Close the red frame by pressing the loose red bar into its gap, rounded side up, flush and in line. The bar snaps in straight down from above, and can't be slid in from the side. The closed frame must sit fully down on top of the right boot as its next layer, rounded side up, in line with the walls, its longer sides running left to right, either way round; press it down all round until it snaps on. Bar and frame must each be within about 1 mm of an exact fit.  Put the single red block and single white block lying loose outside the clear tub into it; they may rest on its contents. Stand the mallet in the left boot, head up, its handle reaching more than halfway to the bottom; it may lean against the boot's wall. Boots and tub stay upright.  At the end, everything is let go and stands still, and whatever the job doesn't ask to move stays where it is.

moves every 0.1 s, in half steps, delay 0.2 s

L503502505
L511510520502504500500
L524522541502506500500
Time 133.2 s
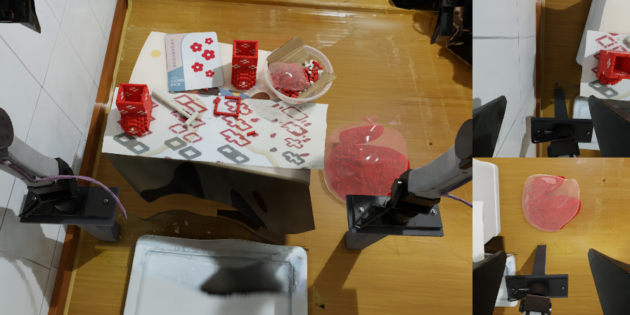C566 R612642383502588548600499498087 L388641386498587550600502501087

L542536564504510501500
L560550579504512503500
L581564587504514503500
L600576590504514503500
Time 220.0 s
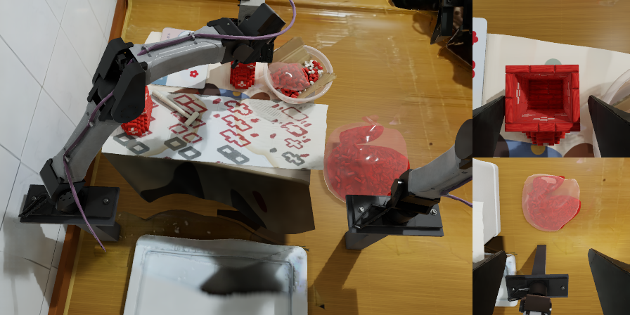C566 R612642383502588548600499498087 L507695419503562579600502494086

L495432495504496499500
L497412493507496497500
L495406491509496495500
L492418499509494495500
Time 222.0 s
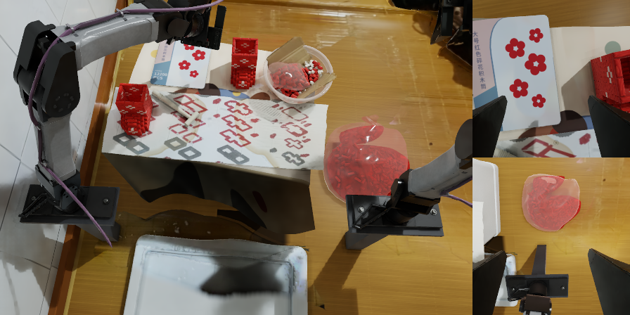C566 R612642383502588548600499498087 L473687422517571568597501474087

L442536504493538503500
L455532500497534504500
L465530500498530502500
L470530499497524504500
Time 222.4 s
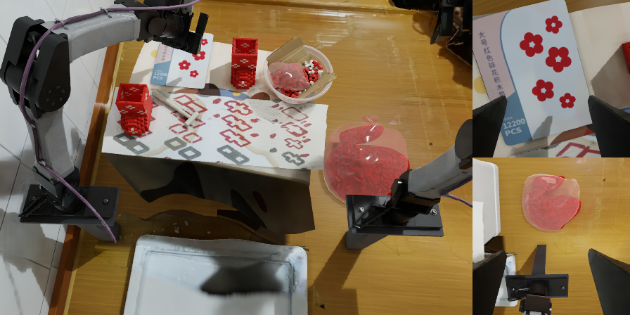C566 R612642383502588548600499498087 L465695424526575561592500461087

L471528501497518504500
L472532499499512506500
L474532500499508504500
L474526500501504504500
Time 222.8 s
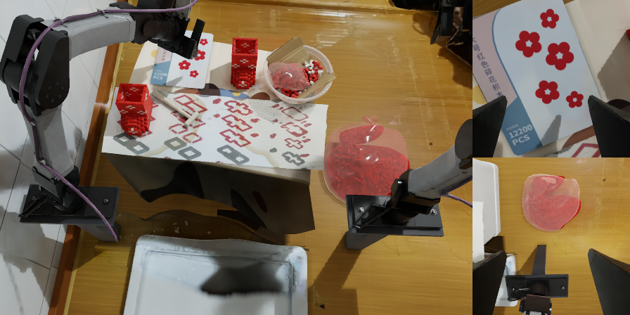C566 R612642383502588548600499498087 L464699424533576556587498450087

L471522501
L471520503
L471520503
L471520503
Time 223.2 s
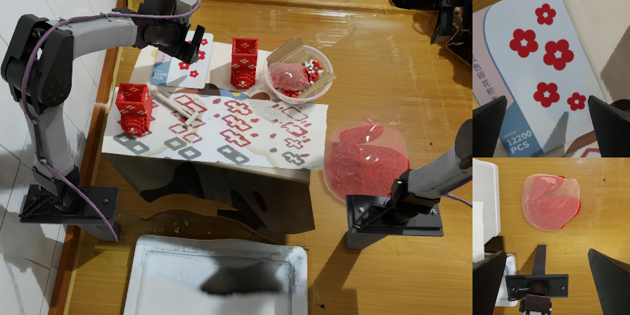C566 R612642383502588548600499498087 L464703424535576555585498448087

L471514501
L471508501
L471504501
L471502503
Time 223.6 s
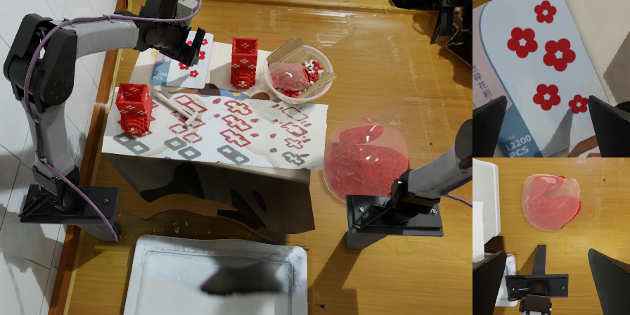C566 R612642383502588548600499498087 L464706424535576555585498447087

L471502503
L471502503
L477500502
L487494502
L496488501
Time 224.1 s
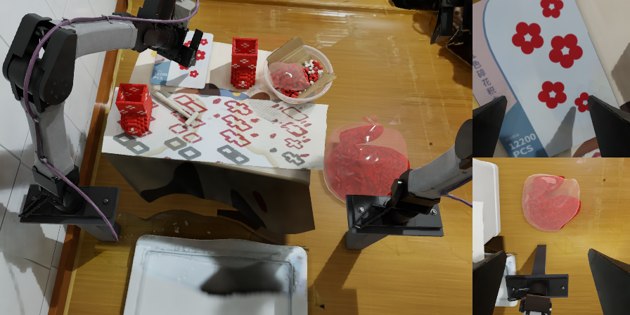C566 R612642383502588548600499498087 L461708424534577554585499448087

L497486504
L497486504
L497486504
L500486502
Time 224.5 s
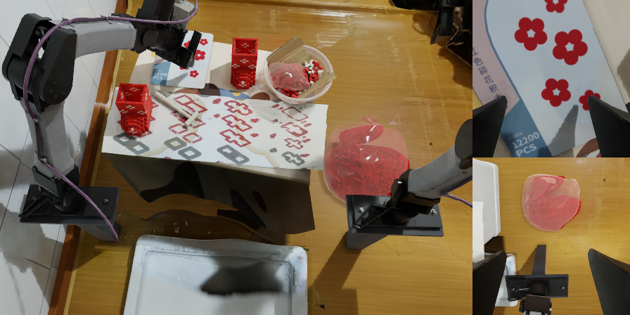C566 R612642383502588548600499498087 L461708424533577554585500448087

L500488502
L500492502
L500496500
hold
hold
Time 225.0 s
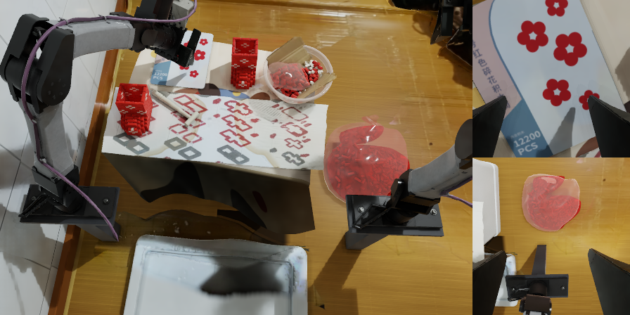C566 R612642383502588548600499498087 L461706424534576555585500448087

L500514500
L500528500
L500538498
L499548496
L499550496
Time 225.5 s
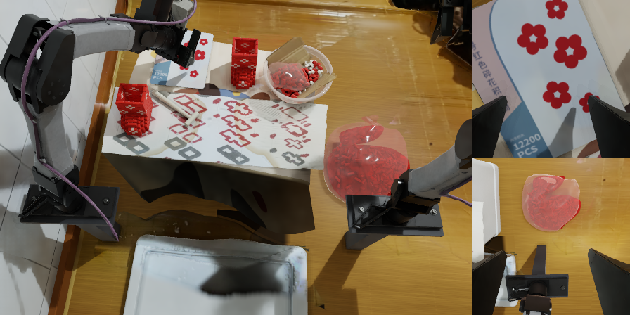C566 R612642383502588548600499498087 L461707425535575557585500448087

L497552493493500503500
L497550493491500505500
L495548491491500505500
L497544491491500505500
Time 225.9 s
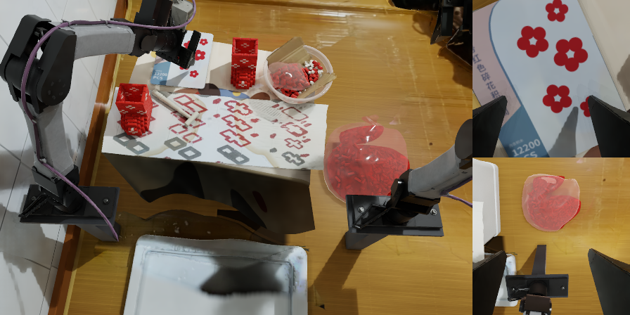C566 R612642383502588548600499498087 L461708425536573558585500448087

L497542493491500505500
L505540493491494505500
L512540492491490505500
L519532493493484503500
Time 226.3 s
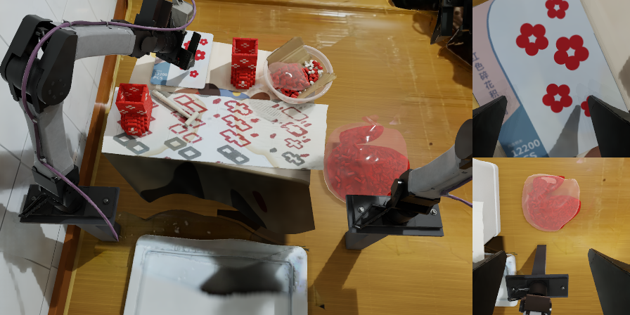C566 R612642383502588548600499498087 L461709425535573558585500448087

L527518495496480501500
L533514496496478501500
L533510499498478500500
L523506506500482500500
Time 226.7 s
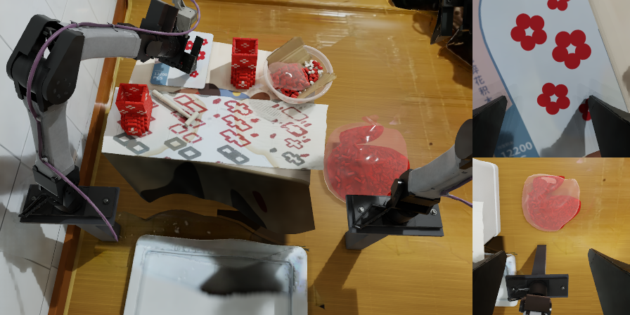C566 R612642383502588548600499498087 L462713423531575558588500453086

L521506506500482500500
L523506506500482500500
L528506505498484500500
L528506505498484500500
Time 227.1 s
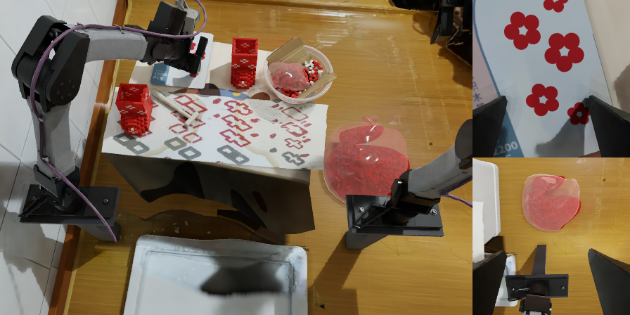C566 R612642383502588548600499498087 L464713423526575560592500460087

L528506505500482500500
L524506504500486502500
L519506505500490502500
L515506507500494500500
